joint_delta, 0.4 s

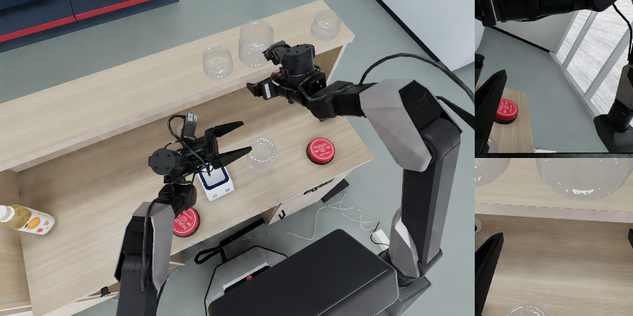R joints 9 111 -78 -16 -6 -2, 556 -285 286, 86 2 -52, 4 -100 1, 105. L joints -34 153 -113 -73 -67 -44, 412 -124 310, -18 -94 29, -83 30 47, 106. Camera 152 27 846, 36 -20 -91, -48 -88 0

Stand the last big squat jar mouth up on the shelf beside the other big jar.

R522510536541504496501
